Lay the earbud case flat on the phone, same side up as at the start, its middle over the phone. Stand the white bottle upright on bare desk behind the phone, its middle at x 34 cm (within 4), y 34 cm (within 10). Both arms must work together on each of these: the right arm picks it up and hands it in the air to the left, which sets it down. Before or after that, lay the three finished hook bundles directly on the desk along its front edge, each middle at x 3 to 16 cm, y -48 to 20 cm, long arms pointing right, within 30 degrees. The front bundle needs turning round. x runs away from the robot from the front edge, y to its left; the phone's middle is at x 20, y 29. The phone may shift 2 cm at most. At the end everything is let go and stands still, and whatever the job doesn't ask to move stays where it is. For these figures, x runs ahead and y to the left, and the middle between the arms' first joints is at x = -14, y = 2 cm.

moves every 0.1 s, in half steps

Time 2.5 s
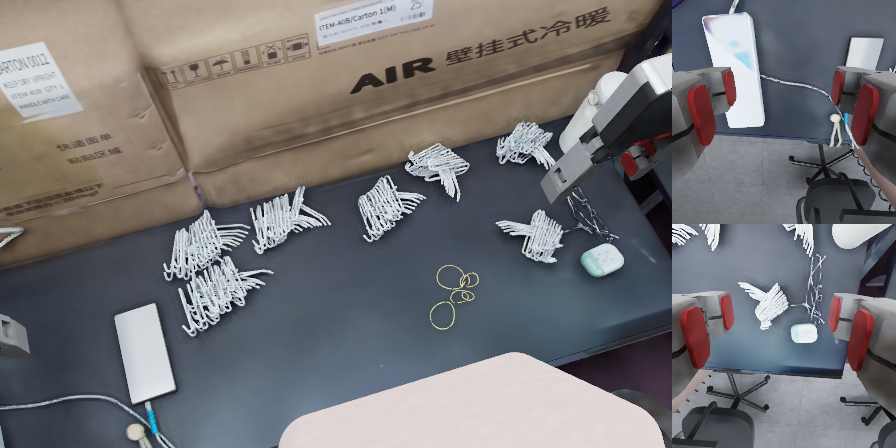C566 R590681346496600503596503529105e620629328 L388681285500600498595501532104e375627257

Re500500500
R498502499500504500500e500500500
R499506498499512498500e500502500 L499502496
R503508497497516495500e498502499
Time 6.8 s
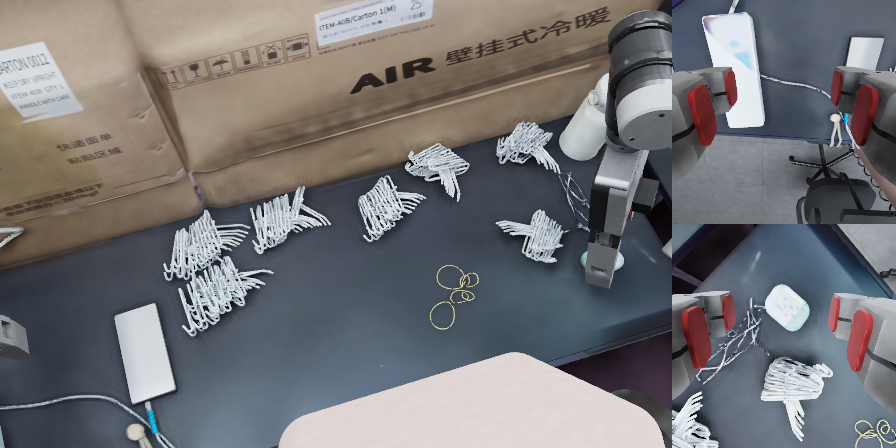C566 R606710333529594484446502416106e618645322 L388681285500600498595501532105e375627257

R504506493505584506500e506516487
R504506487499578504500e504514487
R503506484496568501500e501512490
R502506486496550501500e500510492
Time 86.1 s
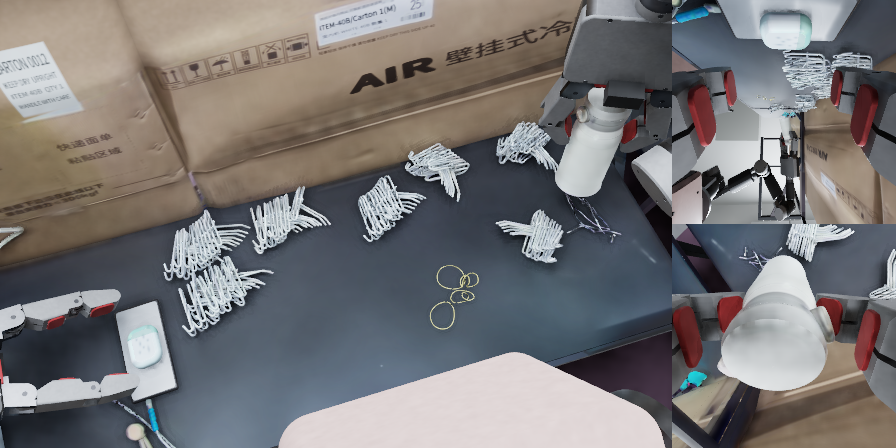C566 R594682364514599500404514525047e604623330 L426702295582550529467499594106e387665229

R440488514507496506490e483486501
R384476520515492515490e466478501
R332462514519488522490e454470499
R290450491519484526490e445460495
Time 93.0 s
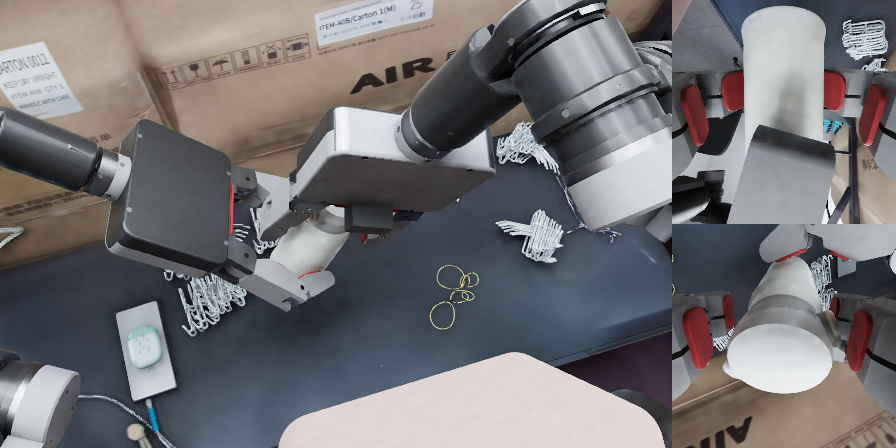C566 R496659319468594511405468498106e574598321 L496672316575566494496513599045e412635271

R496488501
R507466504
R519446507
R522432511
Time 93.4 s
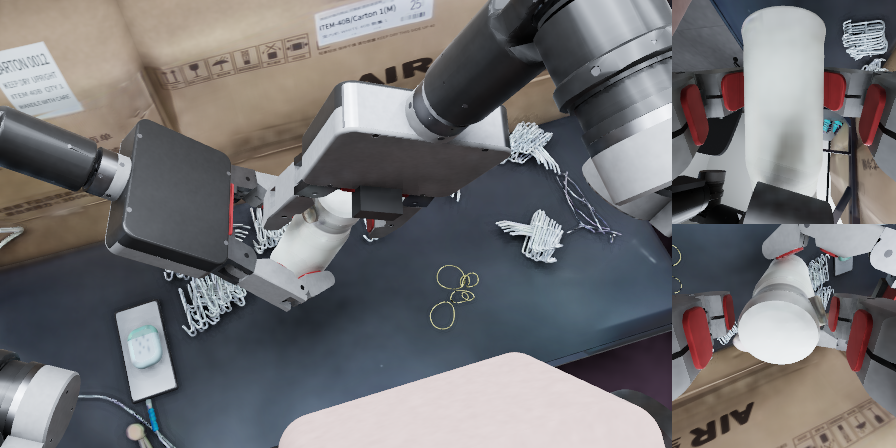C566 R498651320468594511405469498106e574593320 L496672316575566494496513599045e412635271

R524428511
R526426512
R526426510
R515458506
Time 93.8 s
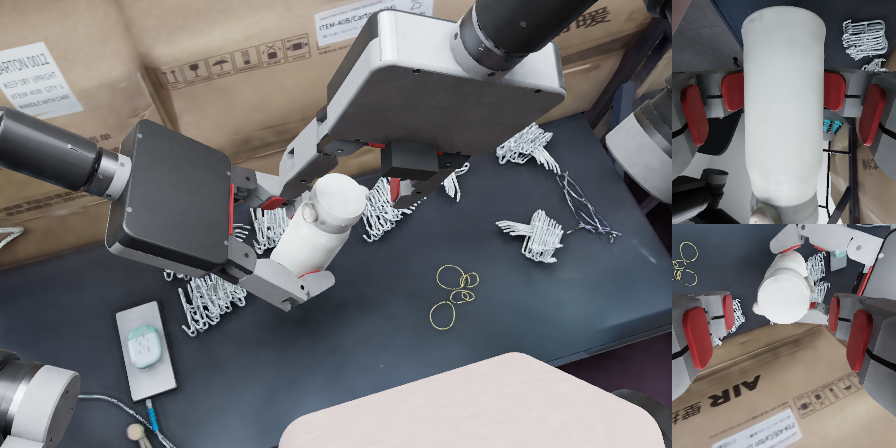C566 R504637322468594511405468498106e577583317 L496672316575566494496513599045e412635271

R503488503e511484499
Re508492500
hold
hold
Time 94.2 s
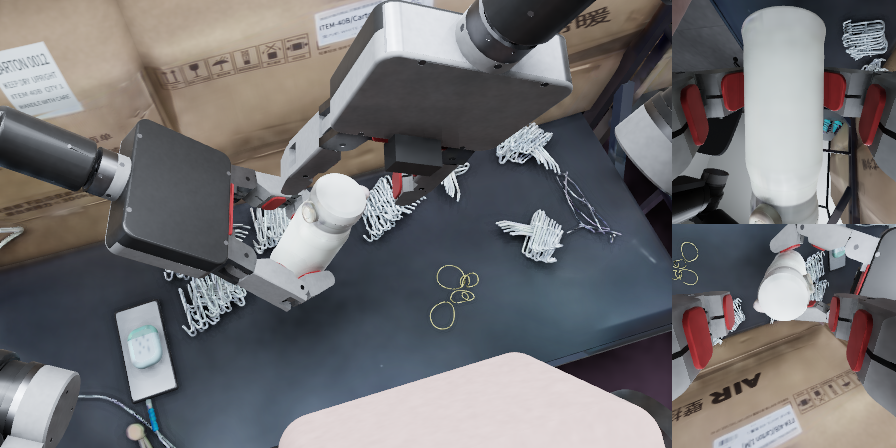C566 R504636322468594511405468498106e578581317 L496672316575566494496513599045e412636271

hold
L495502503501498496490e493512494
L478510510498492487490e480532484
L454524522495486476490e464554467
L425538537495478465490e449572448
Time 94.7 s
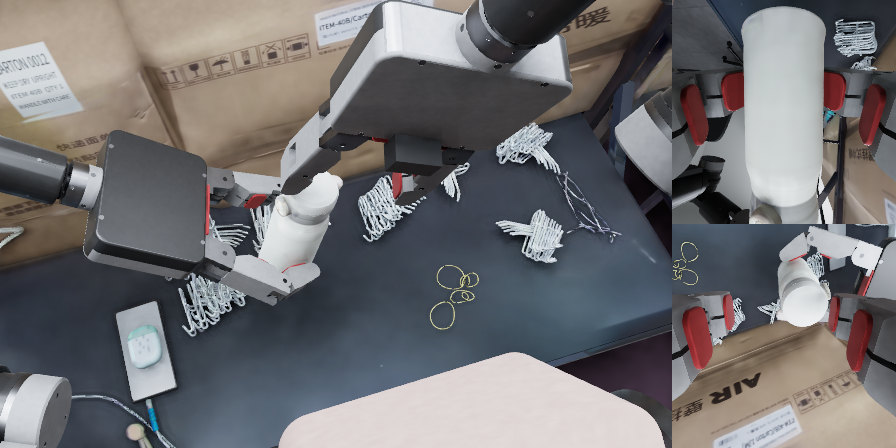C566 R504636322468594511405468498106e578581317 L490674320583556500491514599045e406643266

L391552545499466462490e438584426
L353568547501456467490e436588406
L320582539507450475490e438578392
L295590526513448485490e442566383
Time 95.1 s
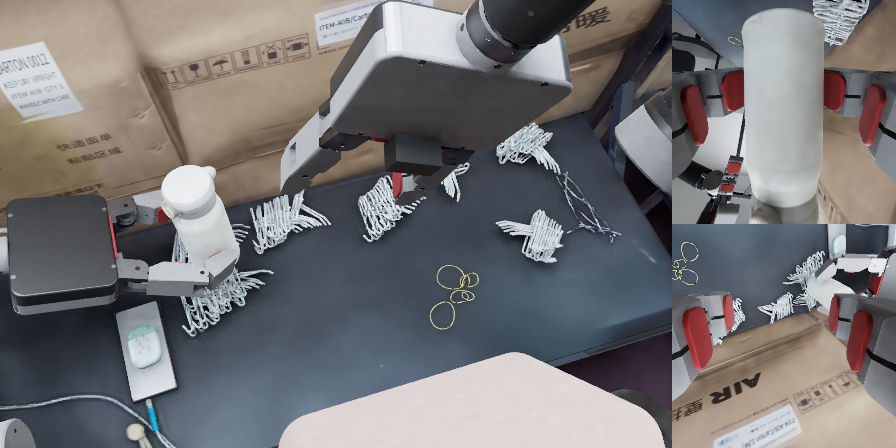C566 R504636322468594511405468498106e578581317 L457689329589536529464514592045e394659246

L280590505513448498490e449548383
L284582485513450506490e460534388
L308566473513458512490e468520403
L348546471508470515490e475508428
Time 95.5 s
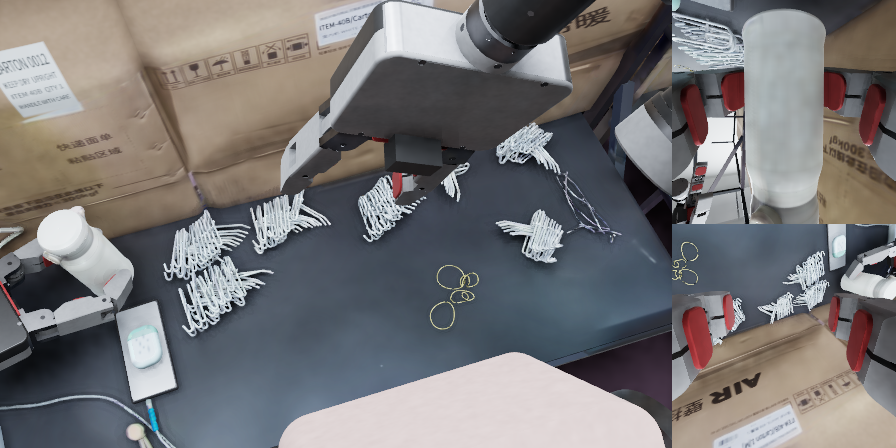C566 R504636322468594511405468498106e578581317 L416704326572535559436503577045e386666226

L409524478504482509490e485502460
L465508490501494504490e496500484
L494502498
hold
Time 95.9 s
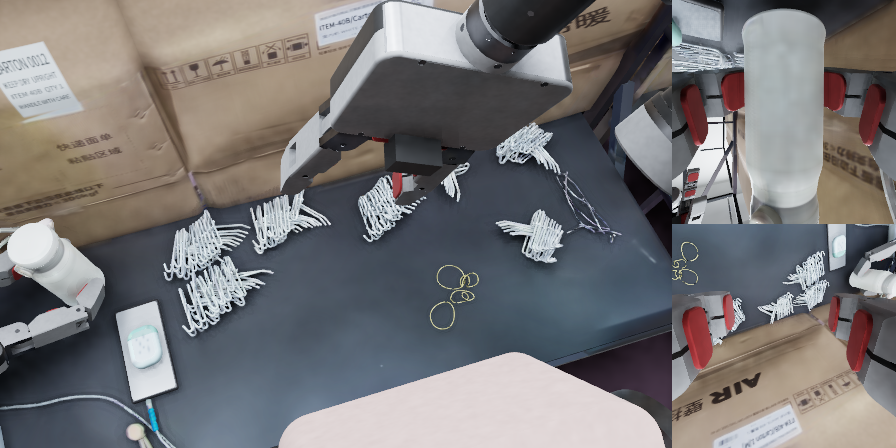C566 R504636322468594511405468498106e578581317 L408706324568537563432500573045e384667221

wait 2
L500502500
L500504500
L500506500
L500506500
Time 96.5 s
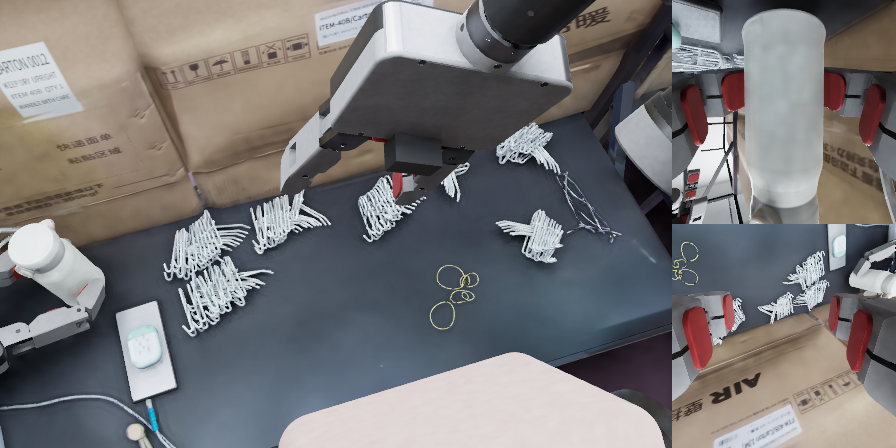C566 R504636322468594511405468498106e578581317 L407707324568537563432500573045e384667221

L500504500
L500504500
L500504500
L500506500
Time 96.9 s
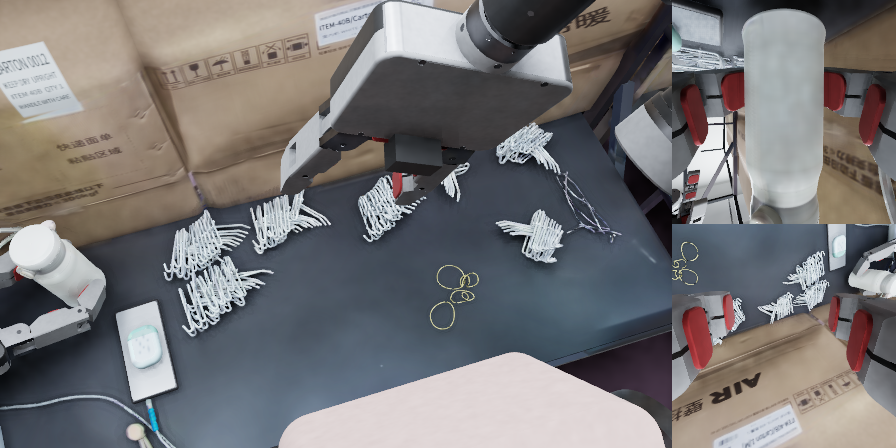C566 R504636322468594511405468498106e578581317 L407708324568537563432500573045e384667221

hold
hold
L500504500
L500506500
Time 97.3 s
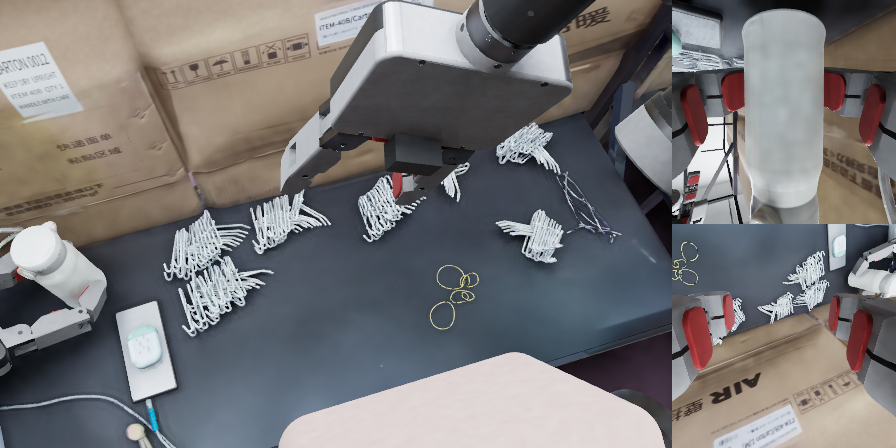C566 R504636322468594511405468498106e578581317 L407709324568537563432500573045e384667222

L500506500
L500504500
L500504500
L500504500
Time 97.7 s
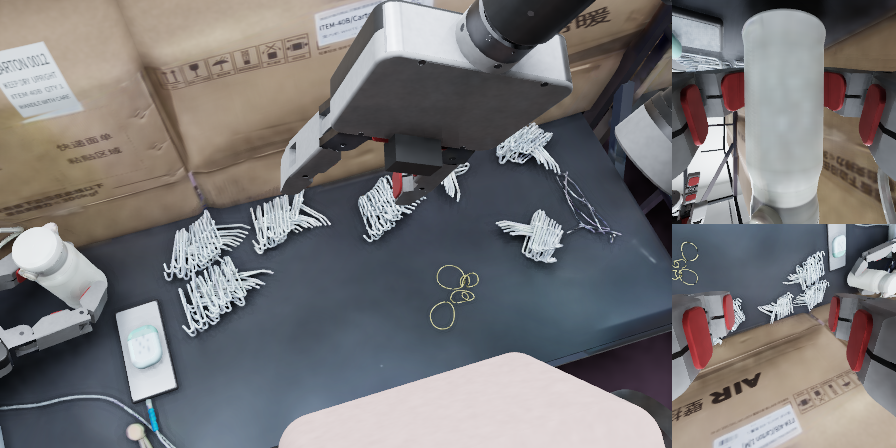C566 R504636322468594511405468498106e578581317 L407710324568537563432500573045e384667222

L500506500501500498490
hold
hold
L500502500
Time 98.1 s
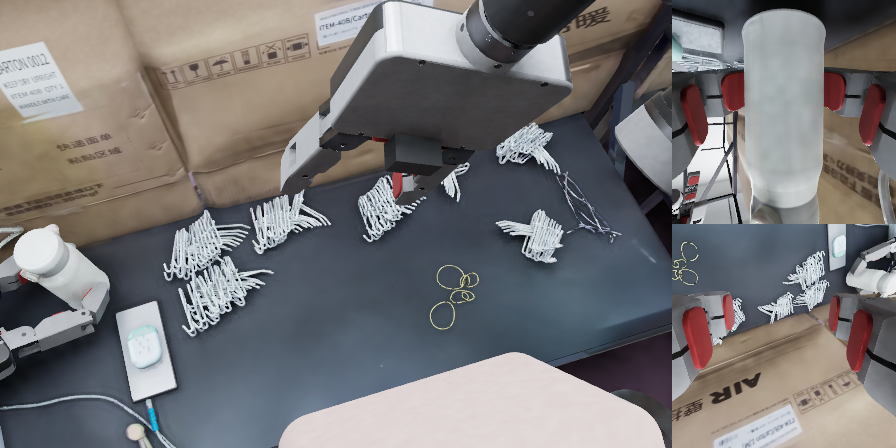C566 R504636322468594511405468498106e578581317 L408710324569536563432501573045e384666222

L500506500
L500506500
L500504500
L500504500
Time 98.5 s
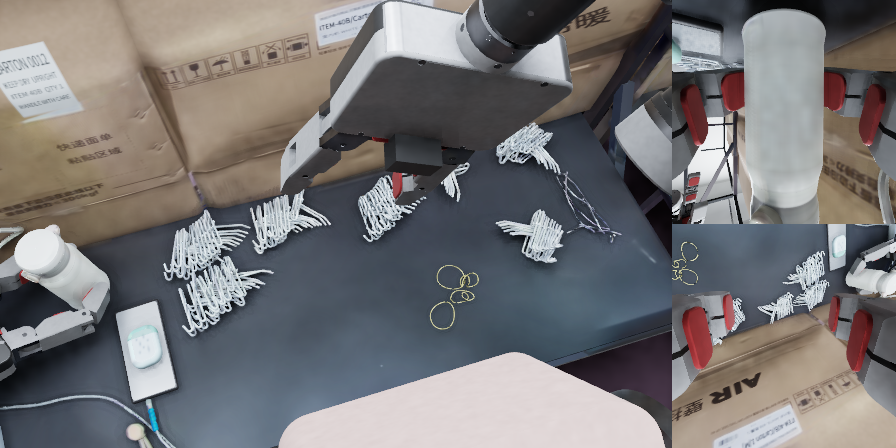C566 R504636322468594511405468498106e578581317 L408711324569536563432500573045e384666222

hold
L500504500
L500506500
L500506500
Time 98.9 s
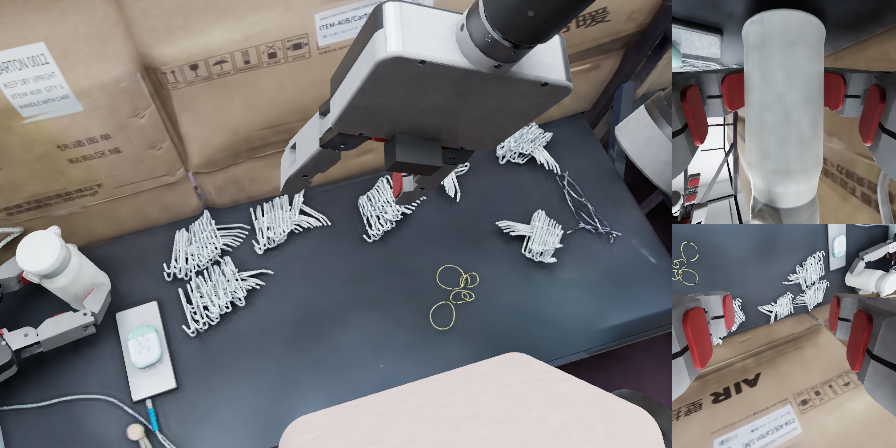C566 R504636322468594511405468498106e578581317 L408712324569536563432500573045e384666222

L500504500
L500504500
L500504500
L500504500
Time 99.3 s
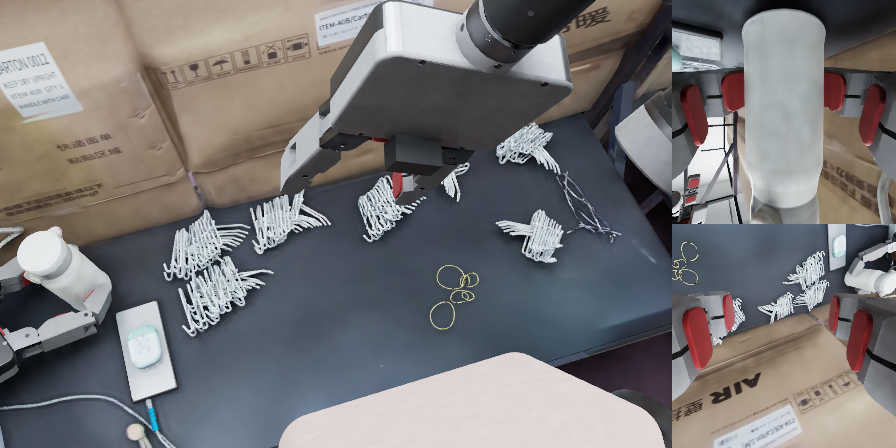C566 R504636322468594511405468498106e578581317 L408713324569536563432500573045e384666222

L500506500
L500504500
L500504500
L500506500
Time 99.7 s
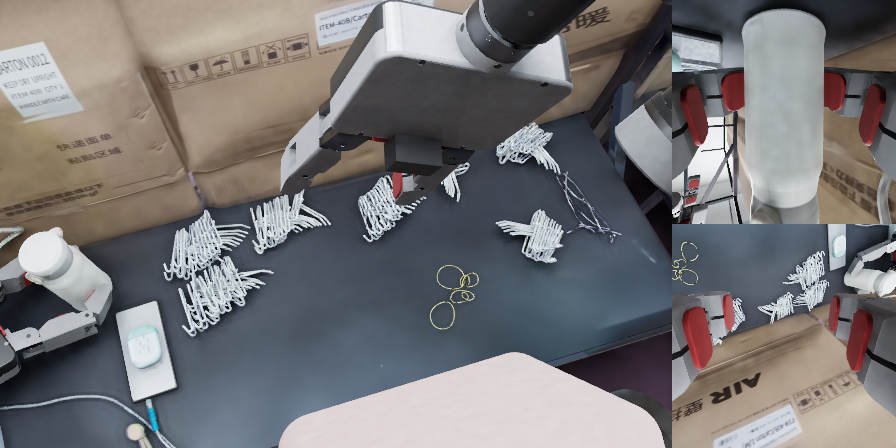C566 R504636322468594511405468498106e578581317 L408714324569536563432500573045e384666223

L500504500
L500504500
L500506500
L500504500
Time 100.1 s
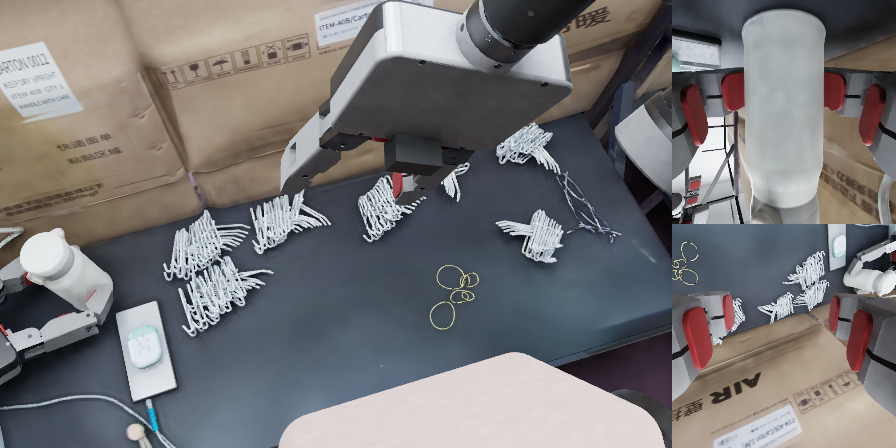C566 R504636322468594511405468498106e578581317 L408714324569536563432499574045e383666223

L500504500
L500500500
hold
hold
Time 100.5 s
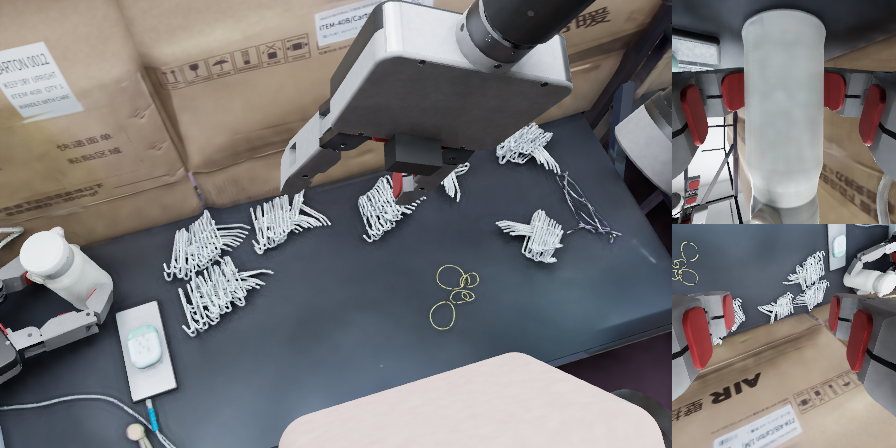C566 R504636322468594511405468498106e578581317 L408714325569536564432500573045e383666223

hold
L500502500500500500540
L500502500500500500540
L500500500500500500540
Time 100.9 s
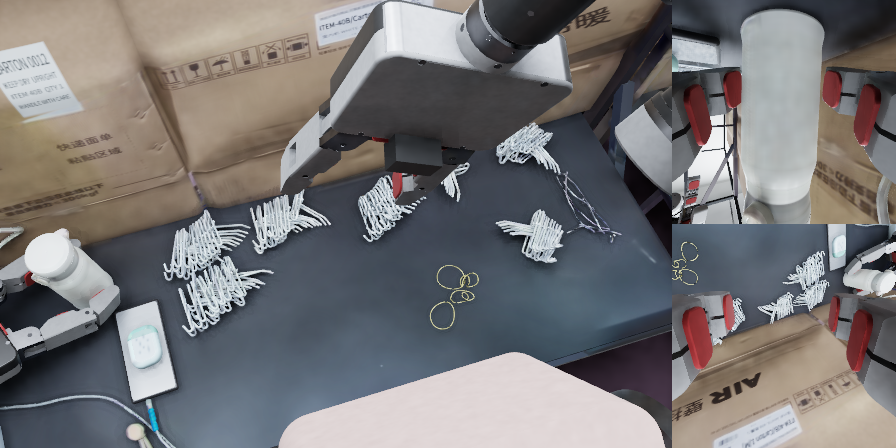C566 R504636322468594511405468498106e578581317 L408714325569536564432500573077e383666223

L500500500500500500514
L500502500500500500513
L500500500500500500505
hold
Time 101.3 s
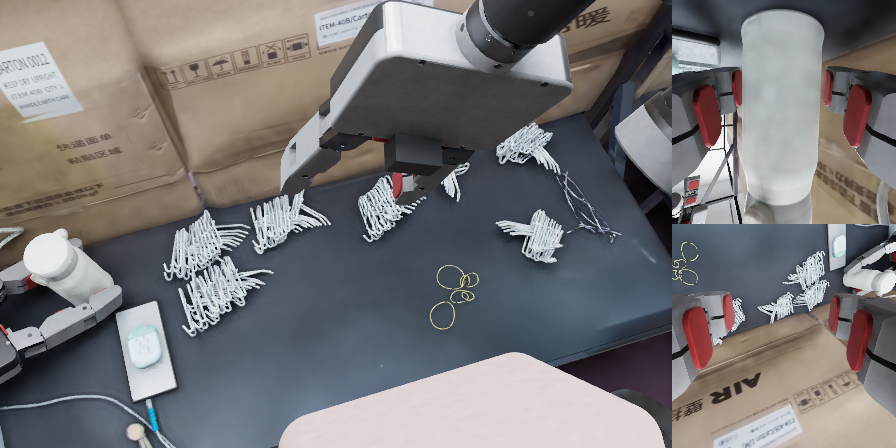C566 R504636322468594511405468498106e578581317 L408714325569536564432500573090e383666223

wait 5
L492496493497500503500
L485488485494500507500
L485488485496500507500
L485490485496500505500
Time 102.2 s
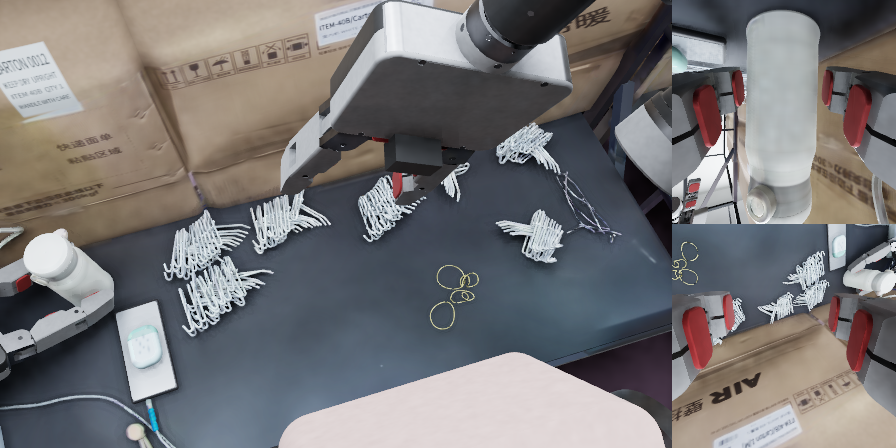C566 R504636322468594511405468498106e578581317 L405712322567540562432500573090e383666221

L484488485494500505500
L482488484496500505500
L480486484496500505500
L480486482
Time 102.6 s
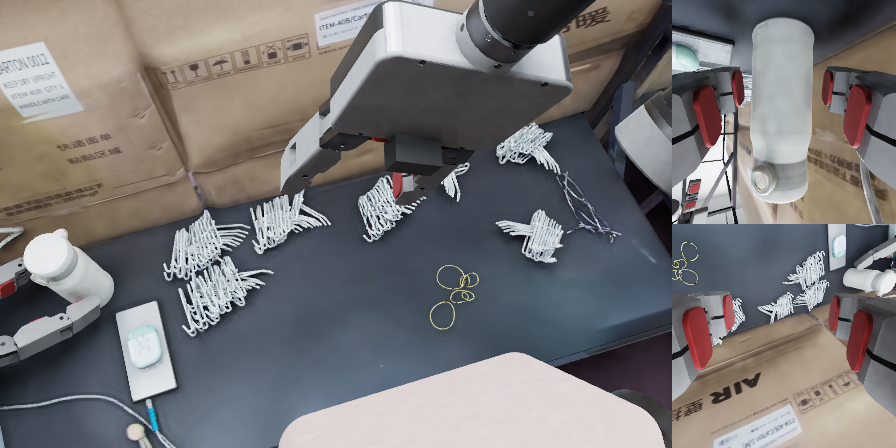C566 R504636322468594511405468498106e578581317 L401710319566544561432500573090e381665219

L489492488
L488492490497500503517
L484488485497500503517
L482486484497500503506
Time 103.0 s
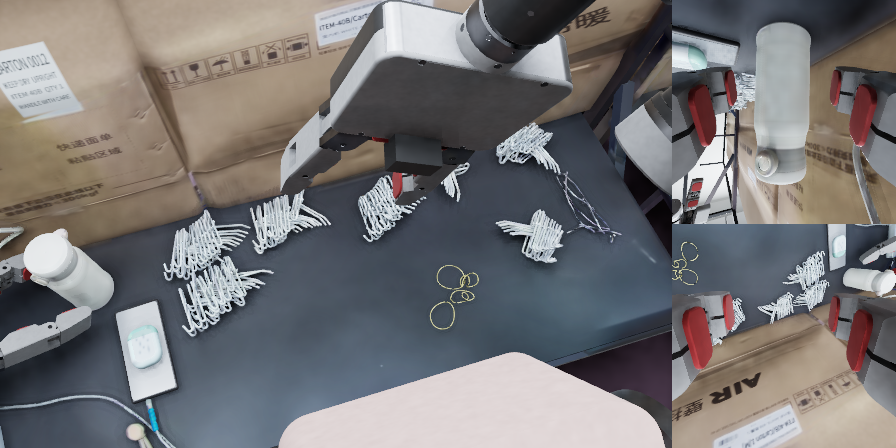C566 R504636322468594511405468498106e578581317 L398707316565547560432500573106e379664218

L482486484
L484488485497500503500
L483490487
L485490487499500504500
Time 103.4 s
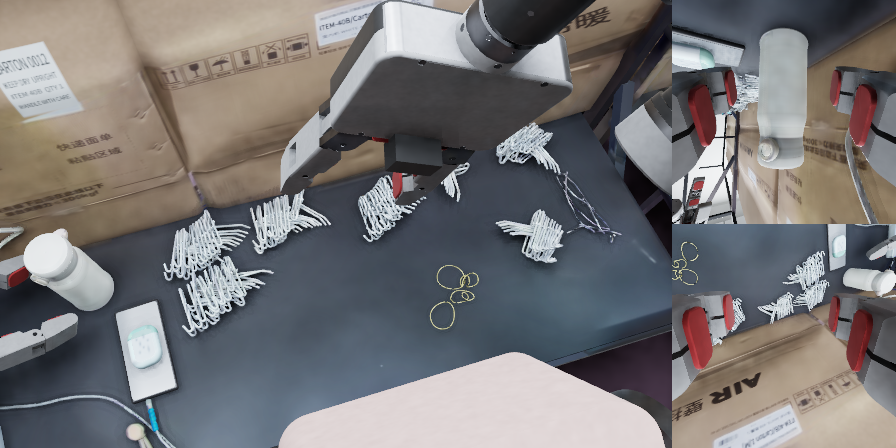C566 R504636322468594511405468498106e578581317 L395705313564549559432500573106e377662217

L489490488
L490492491497500503500
L490492491
L490492491
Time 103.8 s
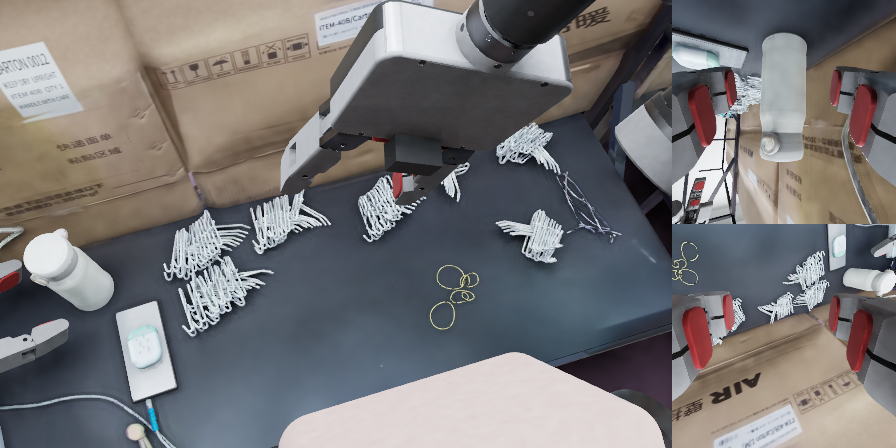C566 R504636322468594511405468498106e578581317 L393704310563551558432500573106e376661216

L492494493
L492496493499500502500
L493496494
L495496494
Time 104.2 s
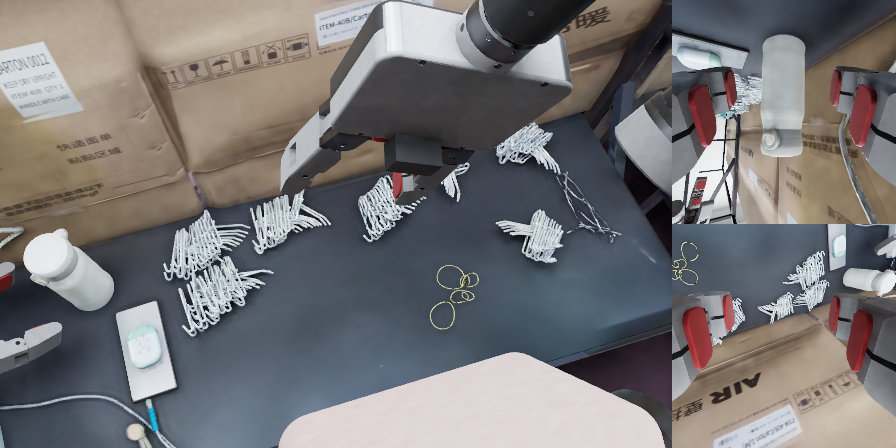C566 R504636322468594511405468498106e578581317 L391703309563552558432500573106e375661215

L495496496498500501500
L495496496
L495496496
L495496496
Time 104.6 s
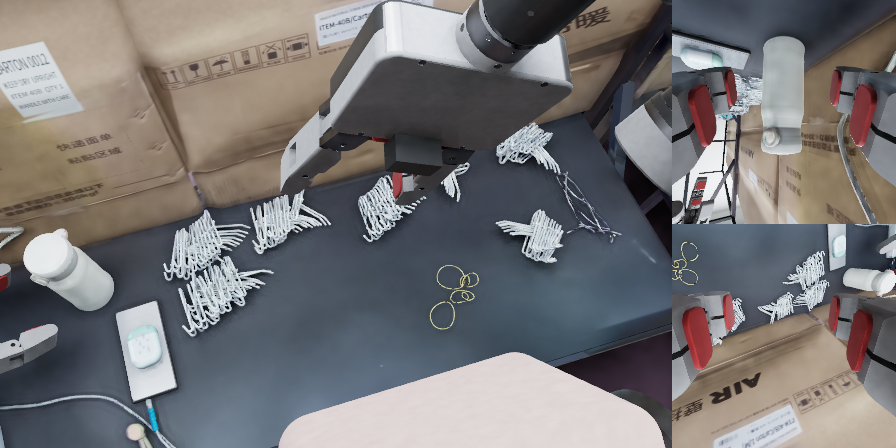C566 R504636322468594511405468498106e578581317 L390702308562553558432500574106e374660215

L497496497
L497498497
L497498497
L497498497498500501500
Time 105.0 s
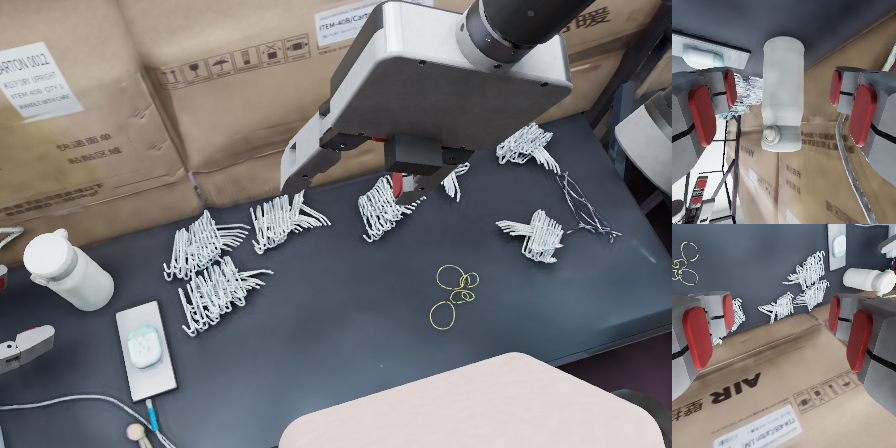C566 R504636322468594511405468498106e578581317 L390701308562553558432500574106e373659215

L497498497
L497498497
L497498497
L497498497
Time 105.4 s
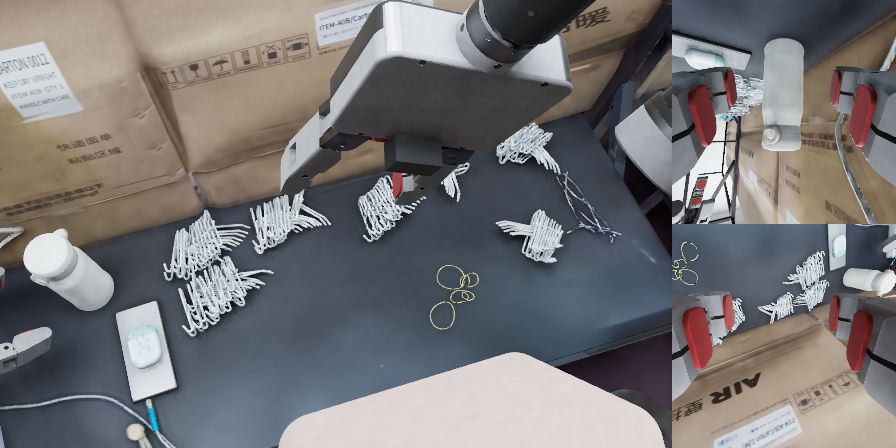C566 R504636322468594511405468498106e578581317 L389701307562554557432500574106e373659215

L499496498
L497496497
hold
hold
